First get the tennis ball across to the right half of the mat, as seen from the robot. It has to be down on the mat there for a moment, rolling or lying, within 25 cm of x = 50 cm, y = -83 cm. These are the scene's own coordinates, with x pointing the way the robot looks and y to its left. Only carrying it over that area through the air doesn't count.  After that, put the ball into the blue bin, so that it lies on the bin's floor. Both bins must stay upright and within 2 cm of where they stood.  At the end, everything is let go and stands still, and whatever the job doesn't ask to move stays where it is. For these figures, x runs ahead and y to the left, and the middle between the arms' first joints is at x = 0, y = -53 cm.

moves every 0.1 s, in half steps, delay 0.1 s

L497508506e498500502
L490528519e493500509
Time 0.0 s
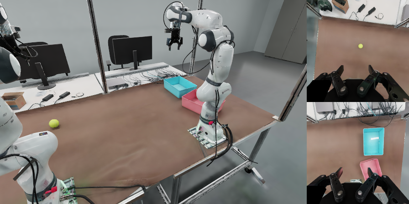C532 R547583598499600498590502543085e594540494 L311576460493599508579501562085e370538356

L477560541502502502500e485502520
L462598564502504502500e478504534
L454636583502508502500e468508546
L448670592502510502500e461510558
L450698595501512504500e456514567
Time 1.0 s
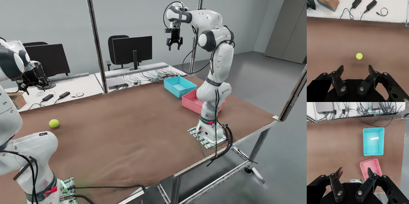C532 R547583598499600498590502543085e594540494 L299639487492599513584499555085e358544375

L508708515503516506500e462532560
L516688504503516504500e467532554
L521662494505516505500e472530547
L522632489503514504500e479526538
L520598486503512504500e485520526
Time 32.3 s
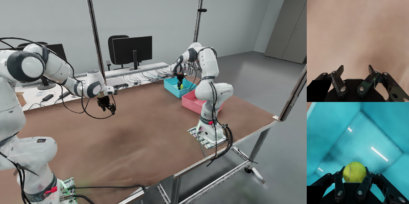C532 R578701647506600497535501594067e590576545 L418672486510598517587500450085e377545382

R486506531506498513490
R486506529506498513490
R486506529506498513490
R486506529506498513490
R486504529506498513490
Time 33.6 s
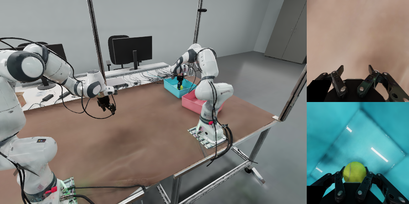C532 R577704649504600498535501594067e590578546 L418672486510598517587500450085e377545382

R494504517505500509490
R495502509
R496502503
R496502501
R496502500
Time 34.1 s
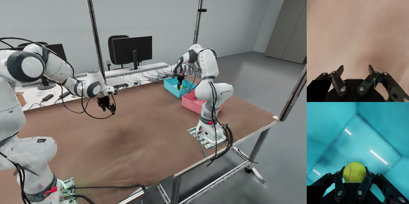C532 R577704651500600500535500594067e591579547 L418672486510598517587500450085e377545382

R496502500500500500518
R496502500500500500518
R496500498500500500518
R496498498500500500512
R500484496
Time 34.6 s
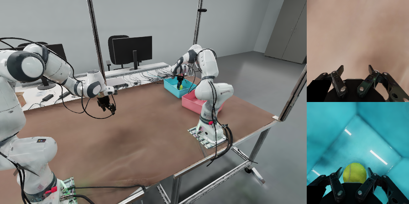C532 R576705652500600500534500594084e591579547 L418672486510598517587500450085e377545382

R502470496
R502446496
R503426492
R504406486
R505392478494500499500
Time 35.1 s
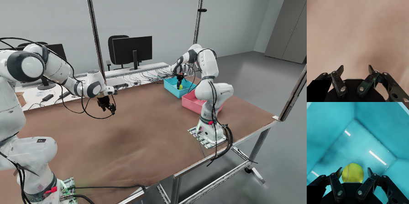C532 R576700654499600503534498594084e591578546 L418672486510598517587500450085e377545382

R505386476494500499500
R505388474494500499500
R507392475494500497500
R507394473494500497500
R507400475494500497500
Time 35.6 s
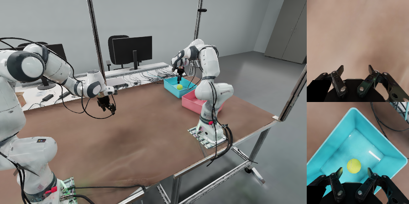C532 R575681654499600502534498594084e592571541 L418672486510598517587500450085e377545382

R507402475494500497500
R507414475494500497500
R509424475494500497500
R509442475494500497500
R509456477494500497500
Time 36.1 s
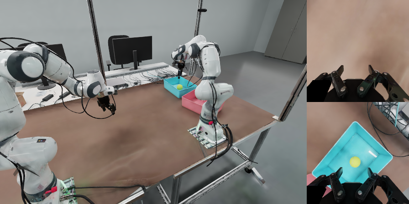C532 R575668654499600502534498594084e592566538 L418672486510598517587500450085e377545382

R509470477
R509480477
R509484477
R509484477
R509484477
R509484477
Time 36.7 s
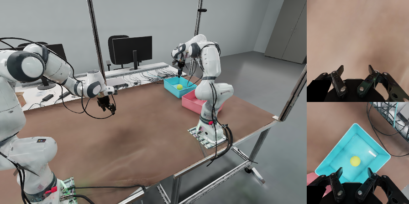C532 R575666654499600501534499594084e593565537 L418672486510598517587500450085e377545382

R508484481
R508486485
R507492491
R507500493
R505504495
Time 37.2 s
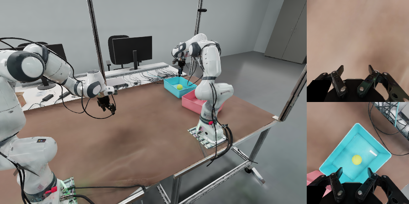C532 R576663652499600500534500594084e593564536 L418672486509598517587500450085e377545382

R505506495
R502504498
hold
hold
R501498504
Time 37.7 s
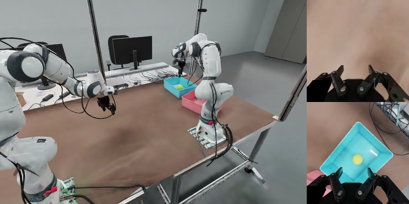C532 R576664651500600499534501594084e593564536 L418672486509598517587500450085e377545382

R501500504
hold
hold
hold
hold
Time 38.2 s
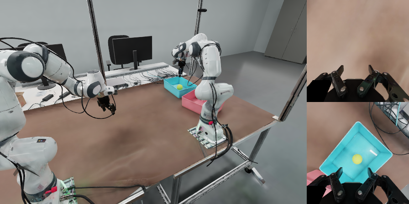C532 R576664651500600499534500594084e593564536 L418672486509598517587500450085e377545382

hold
hold
hold
hold
hold
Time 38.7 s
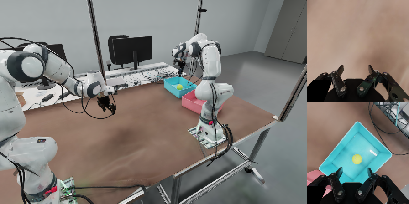C532 R576664651500600500534500594084e593564536 L418672486509598517587500450085e377545382

hold
hold
hold
hold
hold
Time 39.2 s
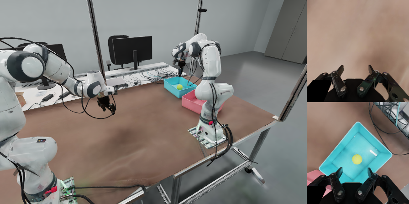C532 R576664651500600500534500594084e593564536 L418672486509598517587500450085e377545382

hold
hold
hold
hold
hold
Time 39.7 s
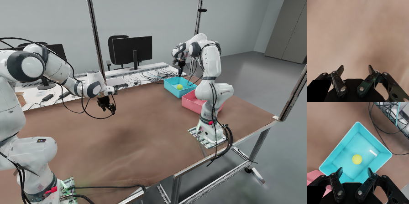C532 R576664651500600500534500594084e593564536 L418672486509598517587500450085e377545382

done
